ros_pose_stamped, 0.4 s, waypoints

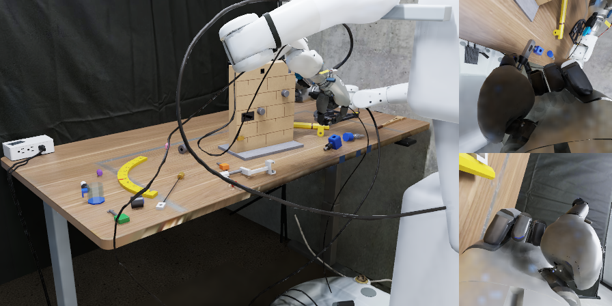R 655 -183 186, 39 92 1, -84 35 41, 95, tips -95 -112 222, -93 -224 221, -38 -138 130, -17 -140 127, 0 -149 119. L 290 -21 126, 54 -13 -83, -22 -98 1, 17, tips -52 157 217, -54 185 219, -22 149 125, -2 151 121, 15 158 110. Camera -520 1135 496, 69 -64 -32, -68 -73 0
right_pose: {position: {x: 0.6550, y: -0.1835, z: 0.1858}, orientation: {x: -0.258, y: 0.656, z: 0.509, w: 0.494}}
right_gripper: {position: 0.0950}
right_thumb: {thumb_x: -0.0948, thumb_y: -0.1115, thumb_z: 0.2219}
right_index: {index_x: -0.0931, index_y: -0.2241, index_z: 0.2206}
right_middle: {middle_x: -0.0384, middle_y: -0.1375, middle_z: 0.1298}
right_ring: {ring_x: -0.0169, ring_y: -0.1397, ring_z: 0.1273}
right_little: {little_x: 0.0000, little_y: -0.1490, little_z: 0.1185}
left_pose: {position: {x: 0.2900, y: -0.0206, z: 0.1261}, orientation: {x: 0.952, y: -0.103, z: 0.287, w: 0.037}}
left_gripper: {position: 0.0174}
left_thumb: {thumb_x: -0.0522, thumb_y: 0.1569, thumb_z: 0.2168}
left_index: {index_x: -0.0541, index_y: 0.1846, index_z: 0.2187}
left_middle: {middle_x: -0.0222, middle_y: 0.1487, middle_z: 0.1251}
left_ring: {ring_x: -0.0018, ring_y: 0.1509, ring_z: 0.1215}
left_little: {little_x: 0.0149, little_y: 0.1584, little_z: 0.1104}

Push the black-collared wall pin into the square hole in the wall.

left_pose: {position: {x: 0.3948, y: 0.0337, z: 0.2252}, orientation: {x: 0.952, y: -0.110, z: 0.282, w: 0.033}}
left_gripper: {position: 0.0000}
left_thumb: {thumb_x: -0.0523, thumb_y: 0.1568, thumb_z: 0.2168}
left_index: {index_x: -0.0542, index_y: 0.1850, index_z: 0.2188}
